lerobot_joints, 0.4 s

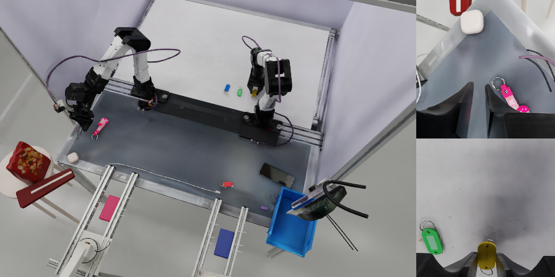R joints 25 78 41 -50 4 24, 160 -225 39, 9 -3 -100, 1 -100 3, 22. L joints 148 81 50 -12 -5 19, -333 477 122, -67 31 -68, 63 71 -30, 15. Camera -797 -288 1351, 42 14 -89, 30 -95 -1
{"right_j1.pos": 24.7, "right_j2.pos": 77.6, "right_j3.pos": 41.1, "right_j4.pos": -50.4, "right_j5.pos": 3.6, "right_j6.pos": 23.9, "right_grip.pos": 25, "left_j1.pos": 148.2, "left_j2.pos": 80.9, "left_j3.pos": 49.8, "left_j4.pos": -11.9, "left_j5.pos": -4.8, "left_j6.pos": 19.1, "left_grip.pos": 17}

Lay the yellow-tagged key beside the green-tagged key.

{"right_j1.pos": 24.1, "right_j2.pos": 80.2, "right_j3.pos": 37.8, "right_j4.pos": -44.2, "right_j5.pos": 2.0, "right_j6.pos": 22.6, "right_grip.pos": 0, "left_j1.pos": 148.2, "left_j2.pos": 80.9, "left_j3.pos": 49.8, "left_j4.pos": -11.9, "left_j5.pos": -4.8, "left_j6.pos": 19.1, "left_grip.pos": 19}
